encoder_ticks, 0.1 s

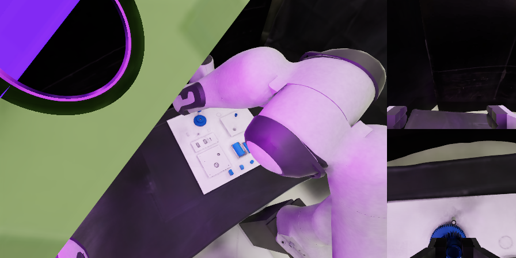R joints 28 36 -25 -115 26 146 41, 597 -225 80, 1 0 -100, -18 -98 0, 14. L joints 1 -39 0 -158 2 177 45, 463 259 495, 85 2 -53, 1 -100 -2, 78. Camera 197 71 813, 39 -26 -89, -55 -83 0
2370,2456,1759,736,2349,3706,2510,14,2062,1603,2049,245,2072,4065,2555,78

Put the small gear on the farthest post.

2355,2481,1768,763,2351,3703,2500,0,2062,1603,2049,245,2072,4065,2555,78
